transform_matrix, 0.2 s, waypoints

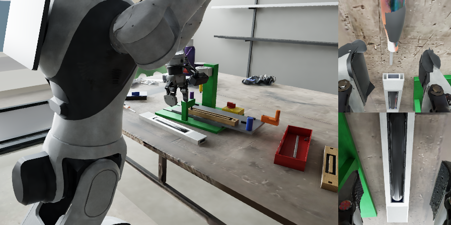R 295 -59 129, 0 -17 -98, -100 -1 0, 74. L 296 360 92, 1 -17 -99, 100 4 0, 50. Camera -370 -711 445, 64 68 -36, 73 -68 0
right matrix: 0.007 -1.000 0.000 0.295 -0.985 -0.007 -0.173 -0.059 0.173 0.002 -0.985 0.129; gripper: 0.074
left matrix: -0.038 0.999 0.010 0.296 0.984 0.040 -0.172 0.360 -0.173 0.003 -0.985 0.092; gripper: 0.050

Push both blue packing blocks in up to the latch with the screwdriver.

right matrix: 0.000 -1.000 0.003 0.296 -0.986 0.000 -0.169 -0.065 0.169 -0.003 -0.986 0.137; gripper: 0.075
left matrix: -0.040 0.999 0.010 0.296 0.984 0.041 -0.172 0.360 -0.173 0.003 -0.985 0.092
